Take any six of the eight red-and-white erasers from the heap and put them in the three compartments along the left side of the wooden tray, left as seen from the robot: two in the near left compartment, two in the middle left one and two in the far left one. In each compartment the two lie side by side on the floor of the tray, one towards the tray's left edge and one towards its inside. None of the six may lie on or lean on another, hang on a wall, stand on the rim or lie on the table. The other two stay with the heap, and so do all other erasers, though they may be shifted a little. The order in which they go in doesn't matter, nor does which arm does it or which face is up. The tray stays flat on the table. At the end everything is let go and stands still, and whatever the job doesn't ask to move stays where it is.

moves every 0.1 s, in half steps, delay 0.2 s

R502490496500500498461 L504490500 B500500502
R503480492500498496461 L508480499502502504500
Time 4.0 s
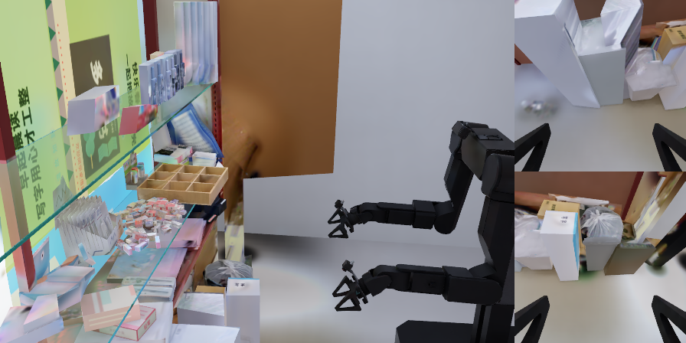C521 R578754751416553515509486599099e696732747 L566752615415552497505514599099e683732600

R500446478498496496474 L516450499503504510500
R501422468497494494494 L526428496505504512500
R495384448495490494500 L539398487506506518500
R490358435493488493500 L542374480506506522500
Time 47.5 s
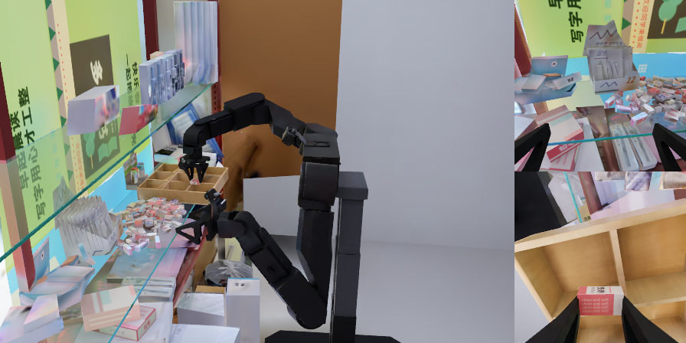C521 R443689724500600499406500535038e500618770 L448670593403509524524500597099e542726563

R520496500500482500500
R510496503500492502500
R508494501
R506494501
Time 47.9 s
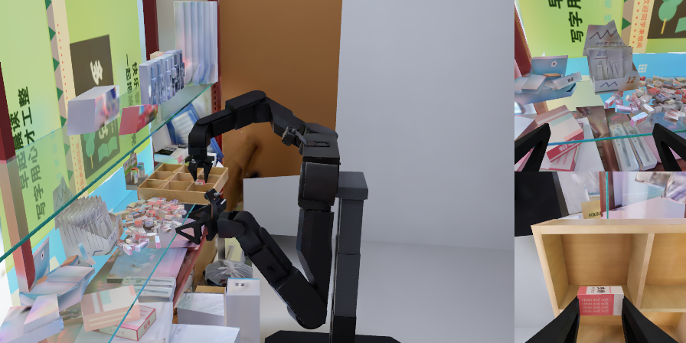C521 R447689723500600500402500517038e501616770 L448670593403509524524500597099e542726563

R506494499
R504494500
R504494502
R502494502
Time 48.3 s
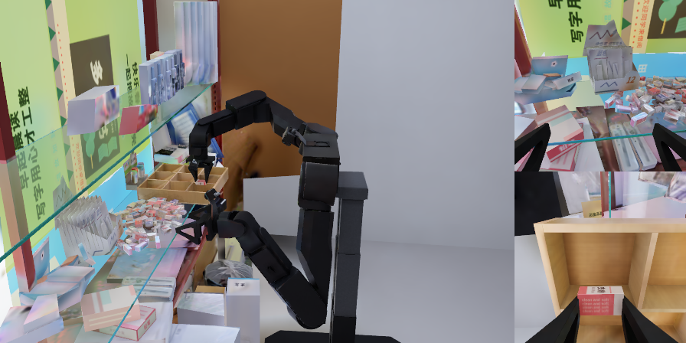C521 R448689723500600500401500517038e501616770 L448670593403509524524500597099e542726563

R500494502
hold
hold
hold
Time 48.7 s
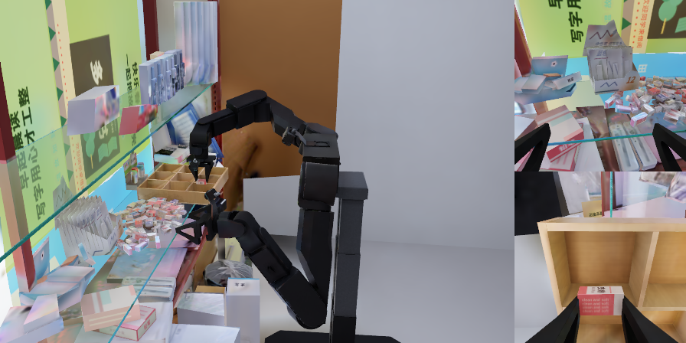C521 R448689724500600500401500516038e502616771 L448670593403509524524500597099e542726563

hold
R500518500
R500536498
R506554497
R510568497499500494500
R512564497499500492500
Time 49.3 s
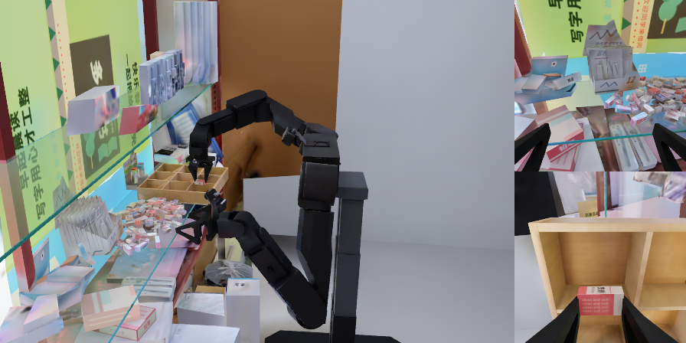C521 R447690724497600500401497516038e502616771 L448670593403509524524500597099e542726563

R508554497
R504540498
R506532497
R504522498502500498514
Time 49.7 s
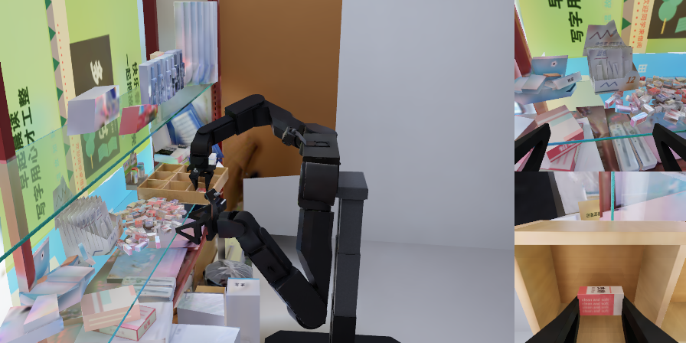C521 R448699724498600500401498516038e500621771 L448670593403509524524500597099e542726563

R504518498502500498510
R506516495500500496506
R506516495
R506516495
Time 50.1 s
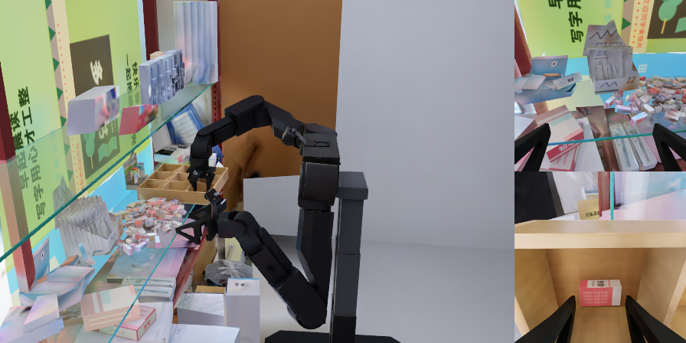C521 R447700724498600501401497517048e500622771 L448670593403509524524500597099e542726563

R506516495
R504512496
R502506496
hold
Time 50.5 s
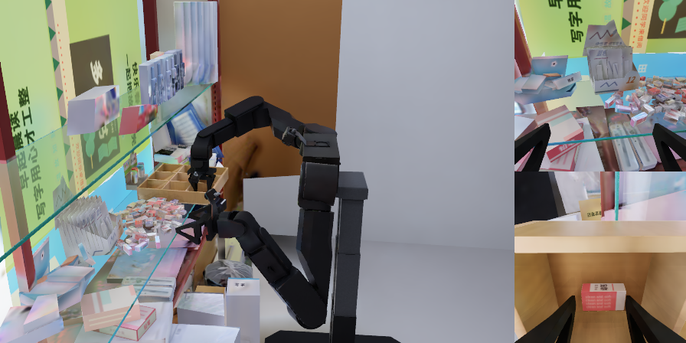C521 R448702724499600501401499517048e499622771 L448670593403509524524500597099e542726563

hold
hold
hold
hold
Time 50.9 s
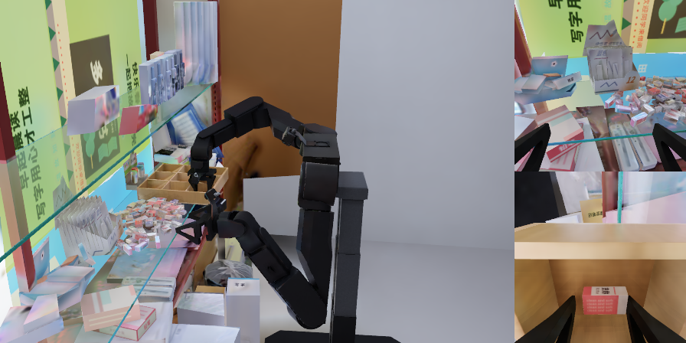C521 R448702724500600501401500516048e499622771 L448670593403509524524500597099e542726563

R498488500
R498476500
R496446500
R492422501
R480412498501508508500
R479426494501516506500
R470456482501530506500
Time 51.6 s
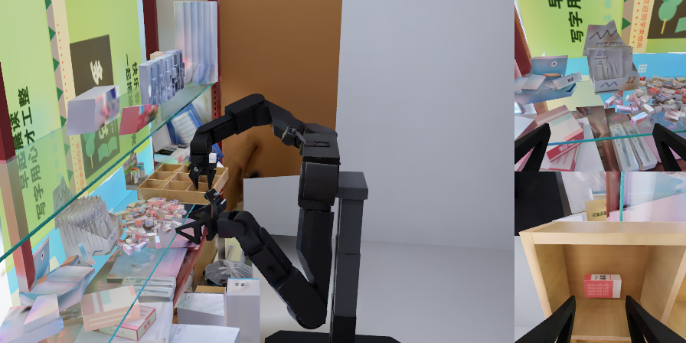C521 R449695723502600500402502518048e500619770 L448670593403509524524500597099e542726563

R460474475501542506500
R453486462498556504500
R442486457498568504500
R435488447500576504500
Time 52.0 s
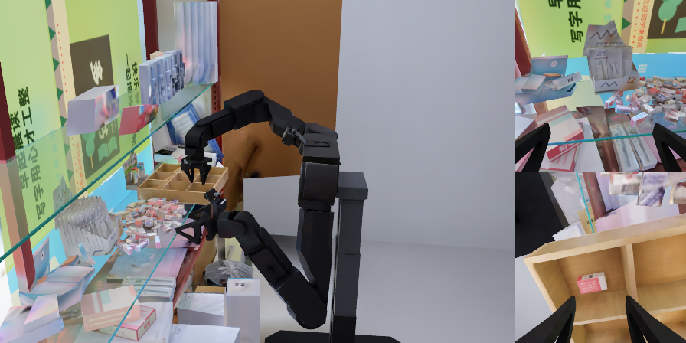C521 R443689719499600499410500543048e498615767 L448670593403509524524500597099e542726563

R429490442500584504500
R428490436499584506500
R426494436497584506500
R433498442496578504500
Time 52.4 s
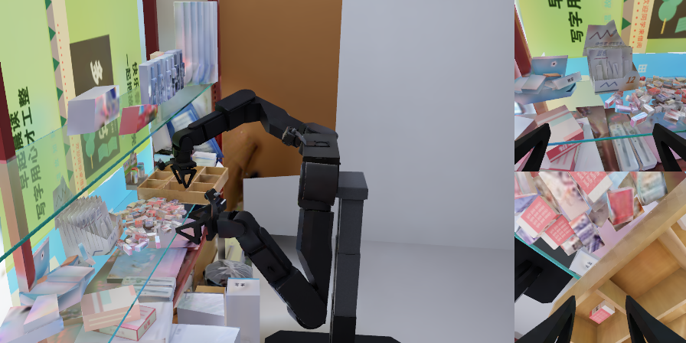C521 R430688709497600501451498587048e489613756 L448670593403509524524500597099e542726563

R433496446496572504500
R444500457496560504500
R453502466496548504500
R470504481496532502500e480534474
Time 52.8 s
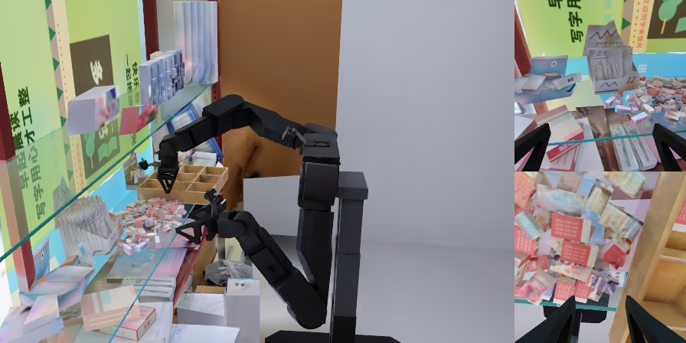C521 R419688699495600503499497600048e479615741 L448670593403509524524500597099e542726563

R479502488496522500500e485532487
R487502493494512501500
R492496499
R496492500
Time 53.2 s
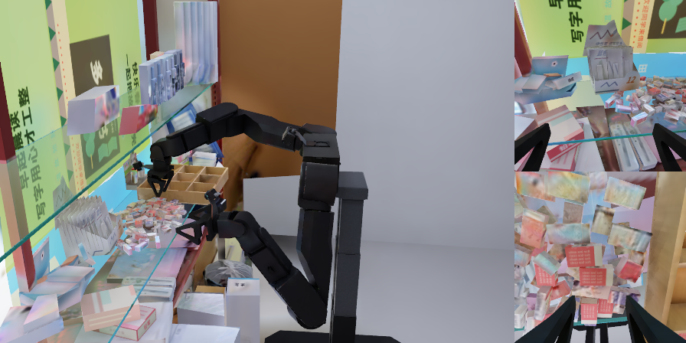C521 R413690694494600503524499597048e474621733 L448670593403509523524500597099e542726563

R496492500
R496492500
R496492500
R498494502
R498496502
